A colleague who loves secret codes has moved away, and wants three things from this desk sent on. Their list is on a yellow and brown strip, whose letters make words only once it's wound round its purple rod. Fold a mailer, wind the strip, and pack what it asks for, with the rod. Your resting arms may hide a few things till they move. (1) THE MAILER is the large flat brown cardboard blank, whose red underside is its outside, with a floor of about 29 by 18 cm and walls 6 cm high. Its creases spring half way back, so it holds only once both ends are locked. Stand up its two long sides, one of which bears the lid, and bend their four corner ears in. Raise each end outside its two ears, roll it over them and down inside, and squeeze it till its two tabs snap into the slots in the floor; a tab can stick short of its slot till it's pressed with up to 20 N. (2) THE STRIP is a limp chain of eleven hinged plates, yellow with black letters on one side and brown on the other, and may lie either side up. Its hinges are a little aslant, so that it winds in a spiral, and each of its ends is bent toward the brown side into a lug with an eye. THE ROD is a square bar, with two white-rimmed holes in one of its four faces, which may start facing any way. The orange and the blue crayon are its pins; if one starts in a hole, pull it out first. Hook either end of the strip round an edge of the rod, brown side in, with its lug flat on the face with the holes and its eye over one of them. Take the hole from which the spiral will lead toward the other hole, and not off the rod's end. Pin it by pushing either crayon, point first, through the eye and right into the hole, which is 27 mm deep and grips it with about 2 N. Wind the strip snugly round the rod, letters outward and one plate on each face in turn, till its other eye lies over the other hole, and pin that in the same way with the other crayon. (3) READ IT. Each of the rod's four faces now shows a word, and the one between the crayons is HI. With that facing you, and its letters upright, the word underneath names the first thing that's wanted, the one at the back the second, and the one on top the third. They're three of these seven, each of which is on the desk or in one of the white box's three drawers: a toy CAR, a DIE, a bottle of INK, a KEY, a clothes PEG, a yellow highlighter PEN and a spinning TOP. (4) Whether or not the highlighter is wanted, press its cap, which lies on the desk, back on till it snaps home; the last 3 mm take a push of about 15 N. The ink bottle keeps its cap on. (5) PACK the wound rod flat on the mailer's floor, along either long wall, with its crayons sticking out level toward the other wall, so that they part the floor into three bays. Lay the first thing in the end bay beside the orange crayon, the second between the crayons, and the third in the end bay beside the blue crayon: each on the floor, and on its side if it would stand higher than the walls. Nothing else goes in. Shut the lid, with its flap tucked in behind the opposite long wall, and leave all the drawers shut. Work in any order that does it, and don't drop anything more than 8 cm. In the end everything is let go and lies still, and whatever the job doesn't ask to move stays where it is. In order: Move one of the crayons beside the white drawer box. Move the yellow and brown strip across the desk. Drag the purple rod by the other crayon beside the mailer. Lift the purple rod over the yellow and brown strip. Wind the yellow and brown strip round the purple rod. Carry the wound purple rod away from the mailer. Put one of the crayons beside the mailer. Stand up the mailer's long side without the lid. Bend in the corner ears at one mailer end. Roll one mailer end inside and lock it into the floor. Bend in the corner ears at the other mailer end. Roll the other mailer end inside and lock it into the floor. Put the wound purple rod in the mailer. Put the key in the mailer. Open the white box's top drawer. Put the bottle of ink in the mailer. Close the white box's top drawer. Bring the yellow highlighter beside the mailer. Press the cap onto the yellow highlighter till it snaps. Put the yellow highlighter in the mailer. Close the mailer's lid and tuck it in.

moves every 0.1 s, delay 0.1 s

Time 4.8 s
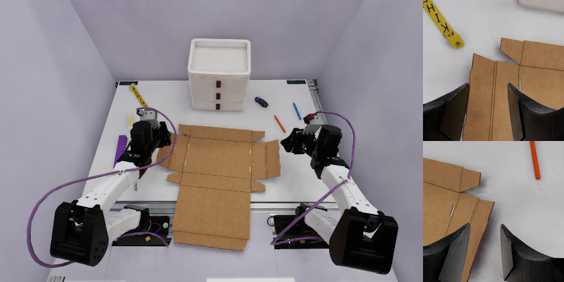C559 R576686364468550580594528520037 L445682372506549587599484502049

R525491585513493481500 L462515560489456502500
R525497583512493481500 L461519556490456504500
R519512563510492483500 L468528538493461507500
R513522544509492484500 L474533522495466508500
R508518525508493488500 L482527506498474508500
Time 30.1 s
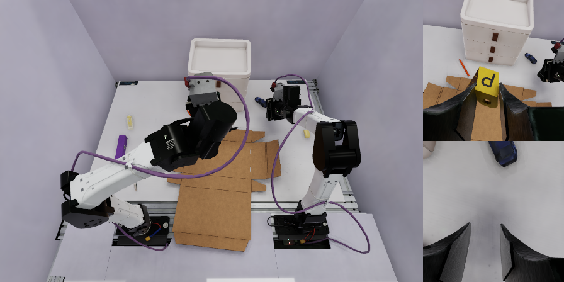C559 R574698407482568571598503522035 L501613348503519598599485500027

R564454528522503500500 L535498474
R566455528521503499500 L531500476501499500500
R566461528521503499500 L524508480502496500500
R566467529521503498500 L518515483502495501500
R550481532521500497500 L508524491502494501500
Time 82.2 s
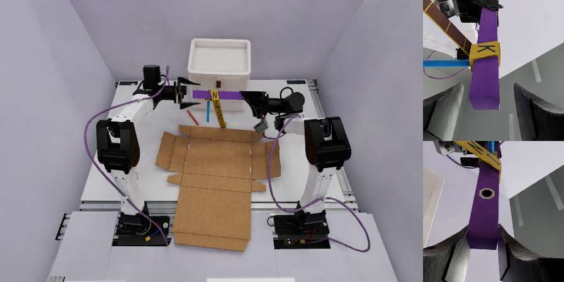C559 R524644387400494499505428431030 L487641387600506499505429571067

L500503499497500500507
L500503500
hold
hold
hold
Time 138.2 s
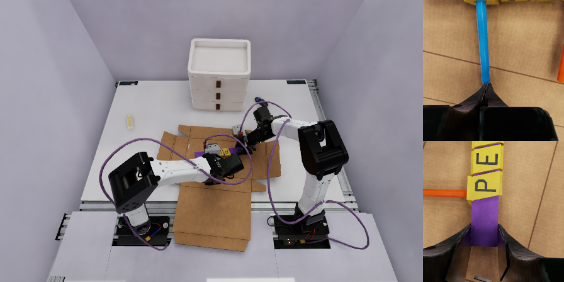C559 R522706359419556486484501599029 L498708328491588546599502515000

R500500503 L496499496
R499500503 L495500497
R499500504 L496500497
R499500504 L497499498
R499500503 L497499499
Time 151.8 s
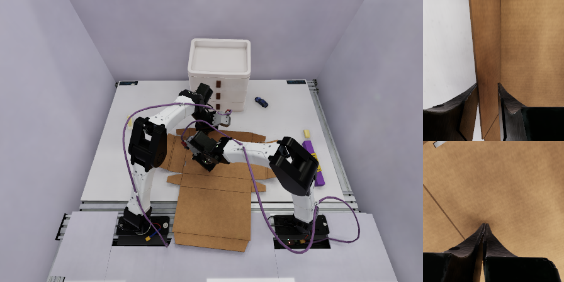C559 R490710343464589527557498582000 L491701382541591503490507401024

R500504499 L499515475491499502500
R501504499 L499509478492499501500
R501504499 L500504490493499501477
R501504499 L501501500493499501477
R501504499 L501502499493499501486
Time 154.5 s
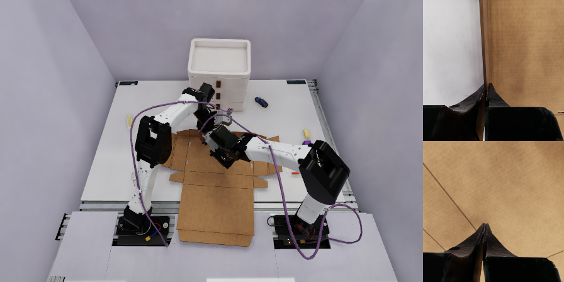C559 R510701344466590528560498580000 L492703383539592497494499400003

R531448527493474499500 L490493542511495501498
R533456541492474501500 L490493540511496501498
R543478546490475502500 L489494530509498502498
R548493543489475503500 L490493526509499503498
R544493541491474508500 L490497520508499503498
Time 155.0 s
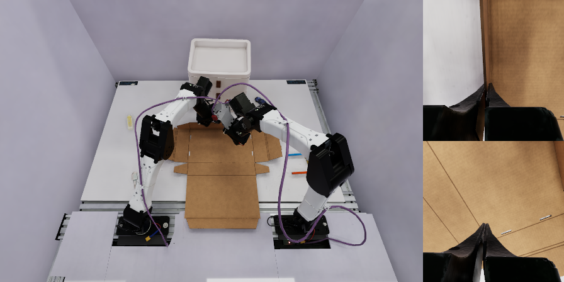C559 R525690365462591515543502590000 L492703395542591504501504400003

R539486542494474513500 L490500515507500504498
R535481545498474517500 L490500512507500504498
R534480546501475520500 L490500512507500504498
R533482543503476522500 L490500512507500504498
R533482542504477523500 L490500512507500504498
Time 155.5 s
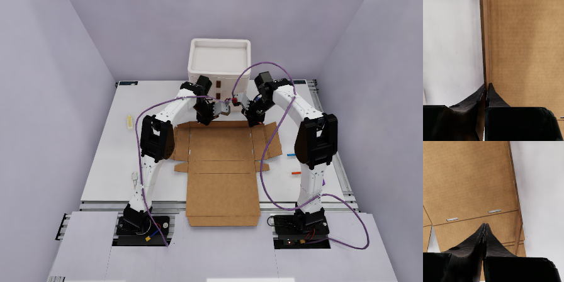C559 R542691390449586505522507597000 L492703395542591505501505400003

R528484535505480523500 L490500512507501504498
R523484528506482523500 L490500512507500504498
R511488506503485520500 L490499512507500504498
R500489493502487517500 L490499512507500504498
R493491482499490513500 L490500512507500504498
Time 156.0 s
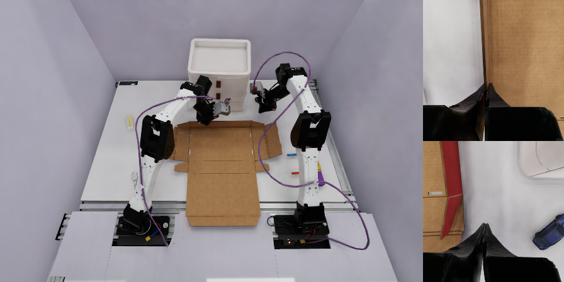C559 R553695407435576504506500600000 L492703395542591505501505400003

R491492482500493511500 L490500512507500504498
R492500483500496509500 L490500512507500504498
R492503486501497508500 L490500512506500504498
R493489494506498508500 L490500512506500504498
R492475502510499508500 L490499512507500504498
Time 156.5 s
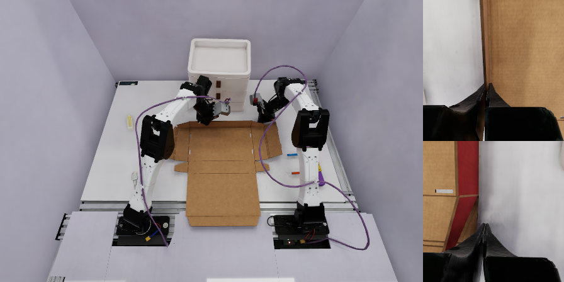C559 R552708400432573492500510599000 L492703395542591505501505400003

R490466496510499508500 L490499512507500504498
R488466487508499508500 L490500512506500504498
R487465481506499508500 L490500512506500504498
R486465479504499507500 L490499512507500504498
R482466475501499507500 L490500512506500504498
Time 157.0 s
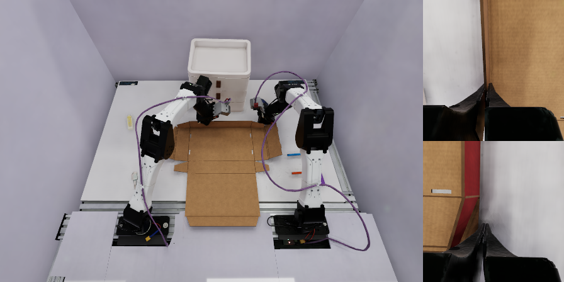C559 R552709398432573499500501600000 L492703395542591505501505400003

R478467471499499507500 L490500512506500504498
R474469469497499507500 L490500513506499504498
R471470468495500507500 L490499513506499504498
R485472475494500507500 L491499513506498503498
R500473484494500506500 L491499512506498503498
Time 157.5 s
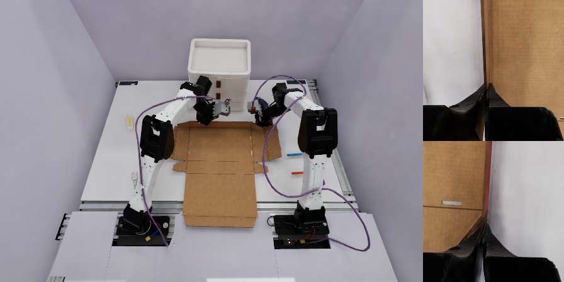C559 R546708392431573500498498600000 L492703396542591505499506400003

R507452494497501506500 L492499510505498503498
R505433494498501507500 L493500506503499503498
R502428483488511501500 L493499505503499503498
R500432467477521495500 L494499502
R499444444467532489500 L495500498
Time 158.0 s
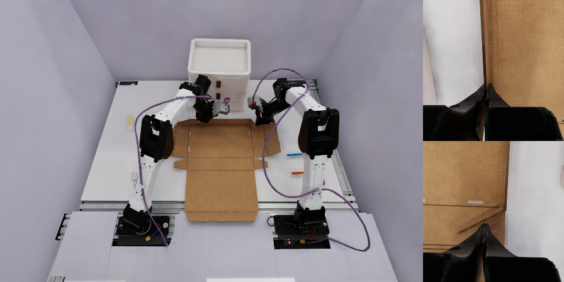C559 R548700393432573499502503600000 L491703399541591510501511401003

R500452432464539484500 L496500496
R498460423465543482540 L496499496
R501470419466546480540 L496499496
R503478423469549479540 L496500496
R504483426472552478540 L496500496
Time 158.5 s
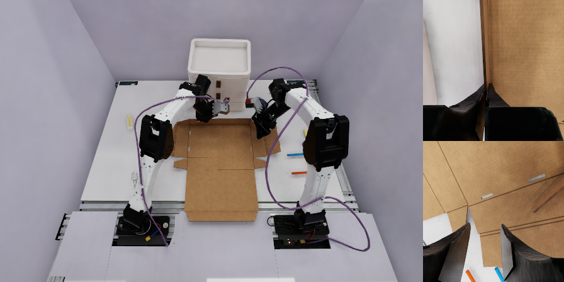C559 R548691370449586494547534582039 L491703399541591510501511401003

R504493433478554478537 L496500496
R503501438482555477524 L496500496
R503510459488552480500 L496500496
R502517480492549483500 L496499496
R502514497497539488500 L496500496
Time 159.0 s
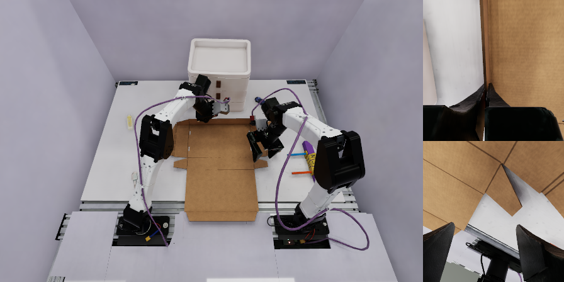C559 R549696345473596491590529532077 L491703399541591510501511401003

R501509503500530492500 L496500496
R500499503501519496500 L496499496
R499494501501511498500 L496500496
R500491498500506500500 L496499496
R500490496 L496499496
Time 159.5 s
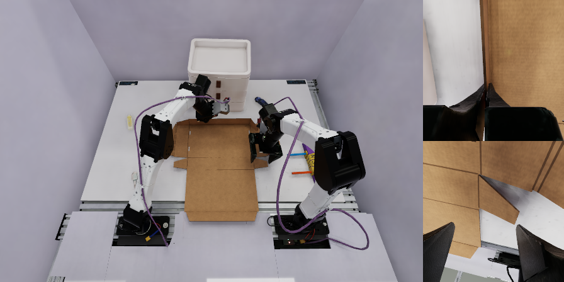C559 R549702346481598498598519503077 L491703399541591510501511401003

R501490494 L496500496
R501490494 L496500496
R501490493 L496500496
R501490494 L496500496
R501491496 L496499496
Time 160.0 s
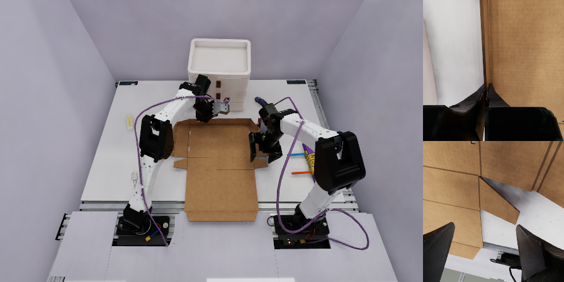C559 R549701345481598498598519501077 L491703399541591511501511401003

R501494498 L496500496
R500497500 L496500496
L496500496
R499499502 L496500496
R499499503 L496500496
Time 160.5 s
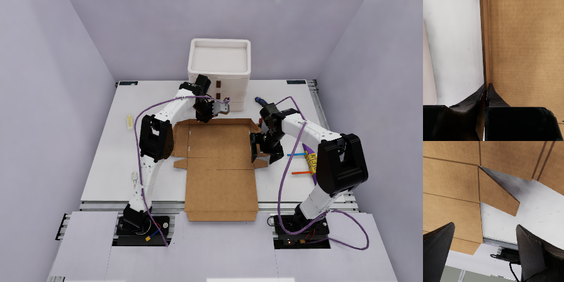C559 R550700344481598497598519501077 L491703399541591511501511401003

R499499503 L496499496
R499499503 L496499496
R499499503 L496499496
R499499502 L496500496
R499499502 L496500496
R499499501 L496500496
R499500501 L496500496
L496500496
L496500496
R500506501 L496500496
R501511501 L496500496
R502522502 L496500496
R503532503 L496500496
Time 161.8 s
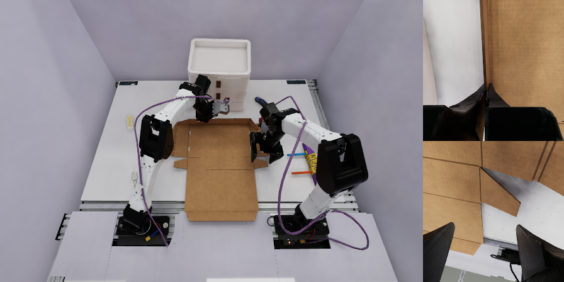C559 R549699345480598498598520501077 L491703399541591511501511401003

R504535501 L496500496
R505534498 L496499496
R499525499 L496500496
R492518499 L496500496
R491515497 L496500496
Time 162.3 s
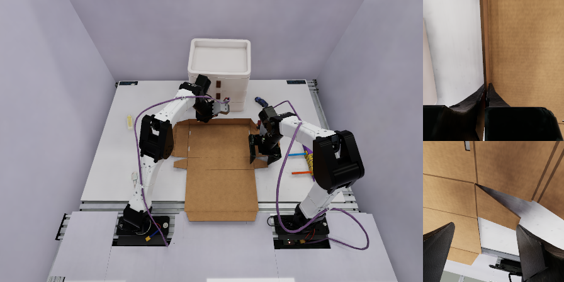C559 R549706346480598499598520501077 L491703399541591511501511401003

R493513496 L496500496
R493506496 L496500496
R494499497 L496500496
R491494497 L496500496
R488489498 L496500496
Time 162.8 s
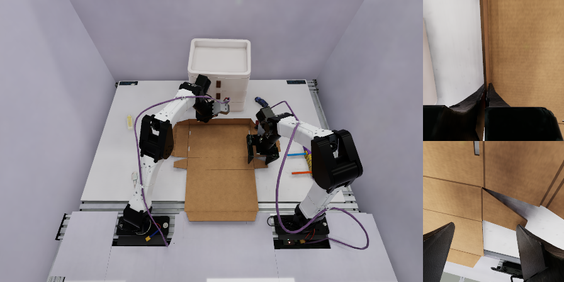C559 R546705346480598500598520502077 L491703399541591511501511401003

R486488497 L496500496
R485489496497500498500 L496500496
R484491495497501498500 L496500496
R484493495497501498500 L496499496
R483497495497501497500 L496500496
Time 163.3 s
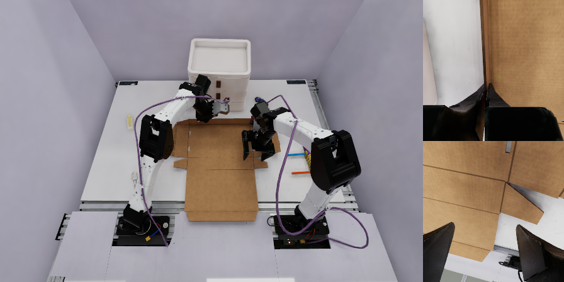C559 R541699347479598500598521504078 L491703399541591511501511401003

R483500495496502497500 L496500496
R488504496496502497500 L496500496
R495507496496502497500 L496500496
R513511496497502497500 L496500496
R526512497497501497500 L496500496
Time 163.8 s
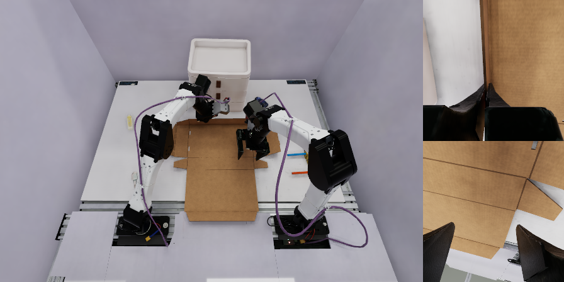C559 R535697347478598500598522503078 L491703399541591511501511401003

R525499497498501497500 L496500496
R520485496498500497500 L496500496
R509483482508484502460 L496499496
R502485473519469507460 L496500496
R500492463528457512460 L496500496
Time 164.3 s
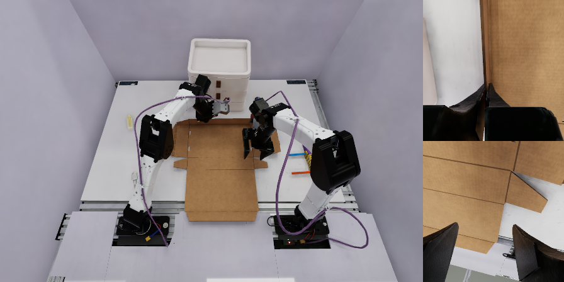C559 R541694345478598502597522509040 L491703399541591511501511401003

R496499460532449514460 L496500496
R492503467534447515464 L496499496
R490505472536446516482 L496500496
R488506473536445516500 L496500496
R487505471537444517500 L496500496
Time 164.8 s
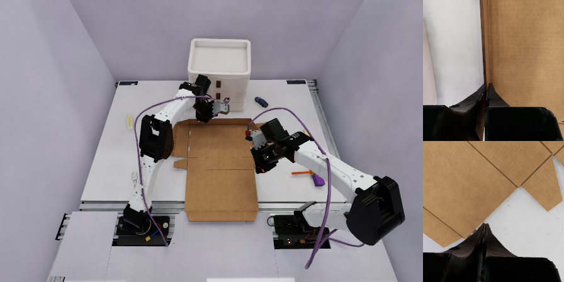C559 R541692329457589516573524563000 L491703399541591511501511401003

R485514475534448516500 L496500496
R485524477531452514500 L496500496
R485536488521466510500 L496500496
R485541498514478506500 L496499496
R486533507509488505500 L496499496
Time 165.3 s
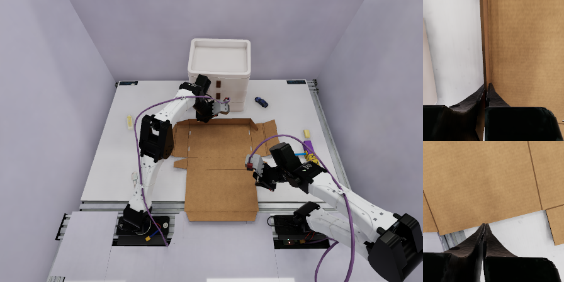C559 R539699318436576514528506596000 L491703399541591511501511401003

R487525509507493504500 L496500496
R490519508506495505500 L496500496
R492520505505496504500 L496500496
R494518501503497503500 L496499496
R496514500502497502500 L496499496
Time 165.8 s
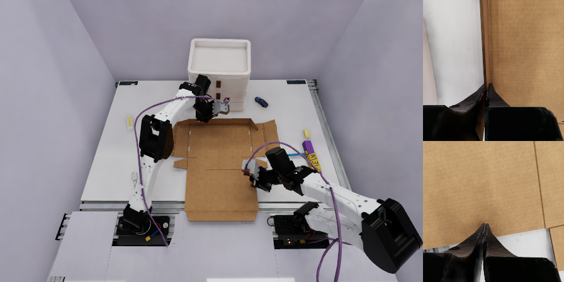C559 R537708320434574513522502598000 L491703399541591511501511401003

R496508500502497502500 L496500496
R497508498501498501500 L496500496
R498508496 L496500496
R499508496 L496500496
R499508496 L496500496
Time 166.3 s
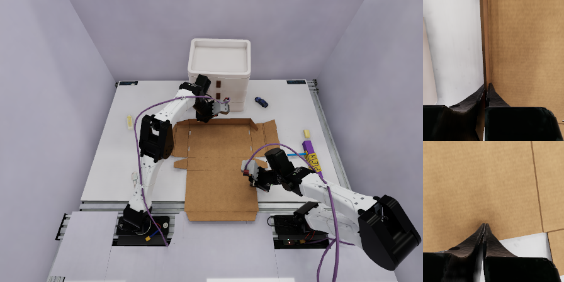C559 R536708321432572515521500598000 L491703399541591511501511401003

R501507496 L496500496
R501506496 L496500496
R503506495 L496500496
R504506495 L496499496
R504506494498500498500 L496500496
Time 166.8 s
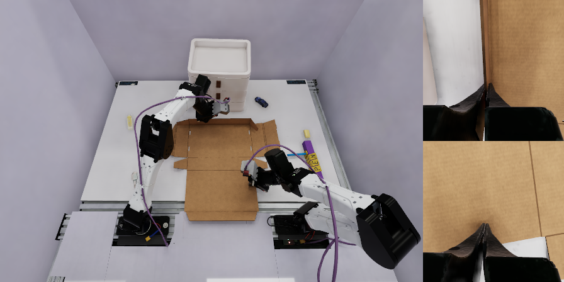C559 R535709322431570515520499598000 L491703399541591511501511401003

R504506494498500498500 L496500496
R504484495498500498500 L496500496
R505461494497500498500 L496500496
R513461506488514493540 L496499496
R517465523482528490540 L496500496
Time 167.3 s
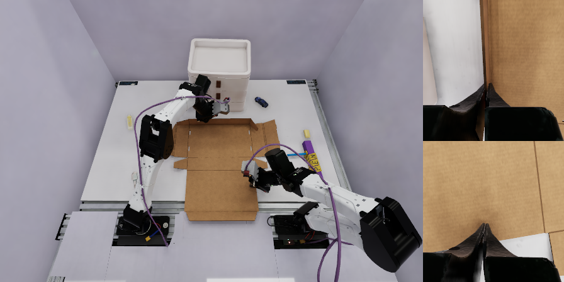C559 R535703321431571514520501598006 L491703399541591511501511401003

R525483532473541486540 L496500496
R534496534467549483540 L496500496
R536497535465553482537 L496500496
R534491536468554483524 L496500496
R533488538469554482500 L496500496
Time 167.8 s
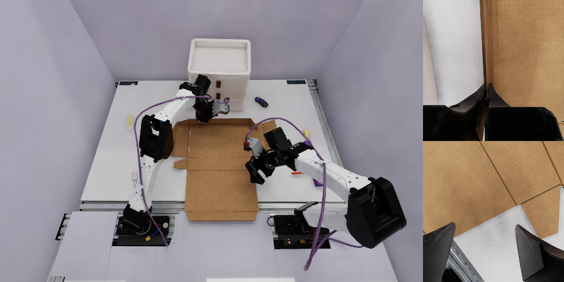C559 R542700332450586514560523576076 L491703399541591511501511401003

R534490535469554482500 L496500496
R532495527471550482500 L496500496
R529498520473545483500 L496500496
R522500508479535486500 L496500496
R517500502484527489500 L496500496
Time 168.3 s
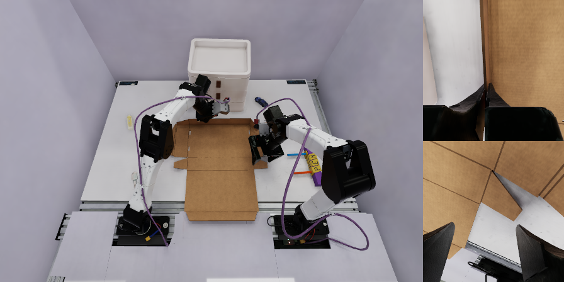C559 R550701345474596501595526519077 L491703399541591511501511401003

R513497499491518492500 L496499496
R510493500496512494500 L496499496
R509491504499509495500 L496500496
R509491505500507496500 L496500496
R509491506500506496500 L496500496
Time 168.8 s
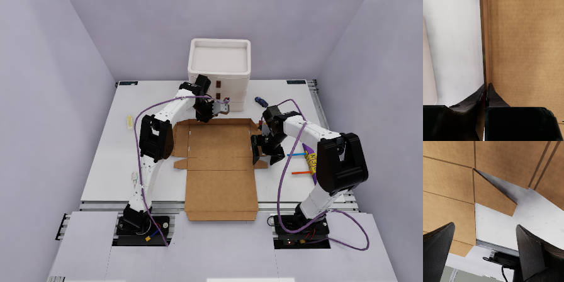C559 R551703344478597496597523506077 L491703399541591511501511401003

R509490506500505496500 L496500496
R507491505501504497500 L496500496
R506495502500502498500 L496500496
R504498499 L496500496
R502498499 L496500496
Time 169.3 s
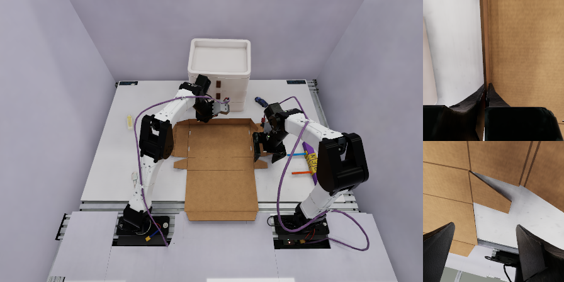C559 R553701345480598498598520502077 L491703399541591511501512401003

L496500496
R499499501 L496500496
R498499502 L496499496
R498499502 L496500496
R499499501 L496500496
L496499496
L496500496
L497500496
R499505500 L497500496
